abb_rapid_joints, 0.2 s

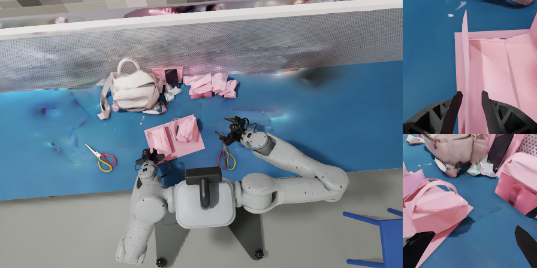R joints -49 1 18 -138 65 16 -2, 338 -106 193, 52 62 -59, 76 -65 0, 82. L joints 142 -65 -95 -135 -42 34 29, 274 271 45, 66 8 -75, 16 -99 4, 24. Camera -6 -7 1615, 21 0 -98, -8 -100 -2
T_ROB_R: MoveAbsJ [-49.3,0.5,17.6,-138.3,65.2,15.8,-2.0], vmax, fine, tool0;
T_ROB_R: g_MoveTo 81.7;
T_ROB_L: MoveAbsJ [142.4,-65.0,-94.6,-134.9,-42.5,34.0,28.6], vmax, fine, tool0;
T_ROB_L: g_MoveTo 24.4;

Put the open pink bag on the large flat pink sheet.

T_ROB_R: g_MoveTo 81.9;
T_ROB_L: MoveAbsJ [144.1,-65.3,-96.6,-138.3,-43.5,36.0,29.2], vmax, fine, tool0;
T_ROB_L: g_MoveTo 24.7;
